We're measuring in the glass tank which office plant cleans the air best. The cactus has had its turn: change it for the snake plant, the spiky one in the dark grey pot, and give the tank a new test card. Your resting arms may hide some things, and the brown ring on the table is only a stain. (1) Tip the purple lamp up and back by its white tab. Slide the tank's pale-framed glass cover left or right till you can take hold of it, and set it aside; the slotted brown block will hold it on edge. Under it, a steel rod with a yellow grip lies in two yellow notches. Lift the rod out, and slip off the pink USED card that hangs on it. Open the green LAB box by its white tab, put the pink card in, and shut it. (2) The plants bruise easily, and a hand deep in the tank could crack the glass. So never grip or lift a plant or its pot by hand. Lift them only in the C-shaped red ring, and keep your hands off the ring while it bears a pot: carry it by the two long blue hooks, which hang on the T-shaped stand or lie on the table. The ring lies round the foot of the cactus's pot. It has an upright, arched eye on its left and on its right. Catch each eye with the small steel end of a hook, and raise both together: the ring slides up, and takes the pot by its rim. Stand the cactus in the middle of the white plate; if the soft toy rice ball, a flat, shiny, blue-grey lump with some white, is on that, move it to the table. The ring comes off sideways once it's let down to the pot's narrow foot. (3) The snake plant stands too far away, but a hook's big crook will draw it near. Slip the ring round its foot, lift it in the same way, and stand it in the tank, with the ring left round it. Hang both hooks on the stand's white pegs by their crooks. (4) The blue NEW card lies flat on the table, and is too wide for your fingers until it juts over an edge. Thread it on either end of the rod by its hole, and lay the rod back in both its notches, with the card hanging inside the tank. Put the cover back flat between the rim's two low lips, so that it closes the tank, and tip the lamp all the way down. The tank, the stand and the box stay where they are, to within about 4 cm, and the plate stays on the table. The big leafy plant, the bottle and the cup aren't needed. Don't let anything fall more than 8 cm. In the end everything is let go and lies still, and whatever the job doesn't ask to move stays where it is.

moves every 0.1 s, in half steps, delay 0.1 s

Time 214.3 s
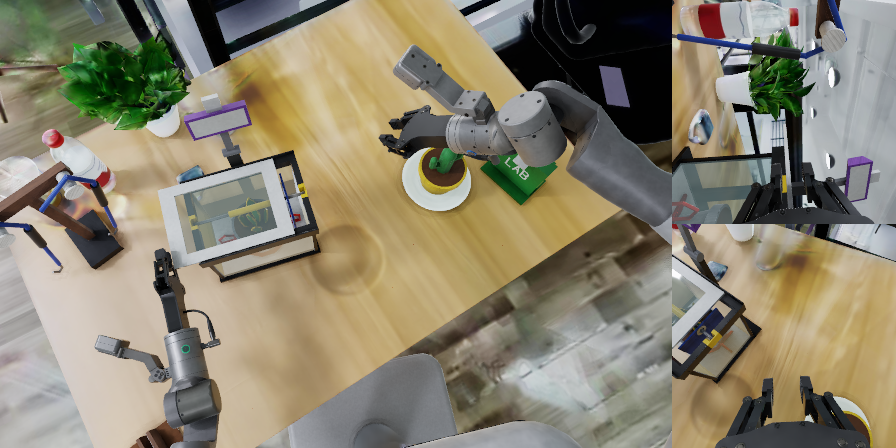C572 R521677351440570539555500584026e627628280 L422706306471500596499400499020e450686165

L487490501499530502500
L495488505499532502500e455476506
L496490505499532502500
L495492509499530502500
L499498512499532502500
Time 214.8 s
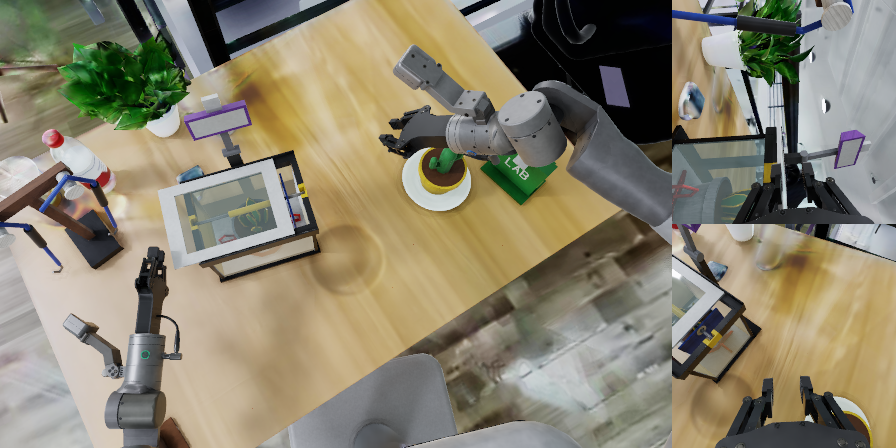C572 R521677351440570539555500584026e627628280 L421704307501500600499400500020e437679165

L515500515499518502500
L529500516
L529502508
L525500507
L524500509
